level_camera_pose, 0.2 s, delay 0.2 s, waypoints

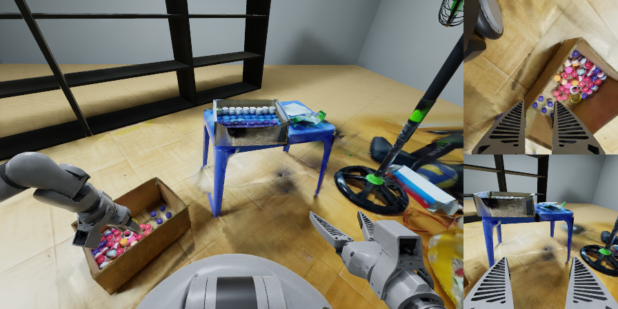R 290 436 299, 2 37 93, 100 -4 0, 118. L -360 644 374, 4 96 26, -99 0 15, 54. Base. Camera 970, 1 61 79, 100 -2 0
R573609325502537593600496500118 L410661343504596526401500515054 B500500500

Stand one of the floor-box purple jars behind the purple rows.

L410661344504596526401500515055 B530499500
